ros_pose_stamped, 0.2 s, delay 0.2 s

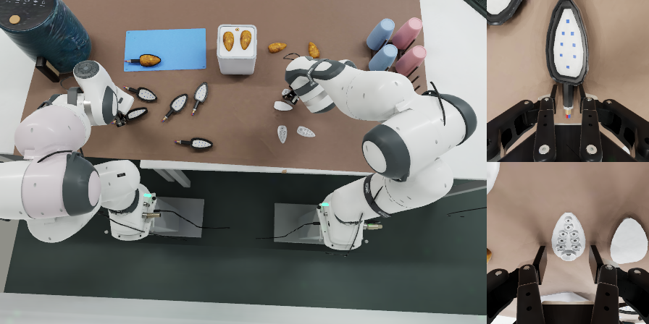R 436 -187 15, 23 41 -88, -87 49 0, 49. L 293 453 14, -4 8 -100, -90 -43 0, 30. Camera -142 -28 1145, 24 1 -97, 4 -100 0
right_pose: {position: {x: 0.4358, y: -0.1870, z: 0.0146}, orientation: {x: -0.489, y: 0.838, z: 0.120, w: 0.209}}
right_gripper: {position: 0.0493}
left_pose: {position: {x: 0.2935, y: 0.4525, z: 0.0138}, orientation: {x: -0.845, y: 0.533, z: 0.036, w: 0.023}}
left_gripper: {position: 0.0297}

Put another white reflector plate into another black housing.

right_pose: {position: {x: 0.4363, y: -0.1867, z: 0.0145}, orientation: {x: -0.489, y: 0.838, z: 0.120, w: 0.210}}
right_gripper: {position: 0.0498}
left_pose: {position: {x: 0.2946, y: 0.4533, z: 0.0157}, orientation: {x: -0.845, y: 0.533, z: 0.036, w: 0.024}}
left_gripper: {position: 0.0299}
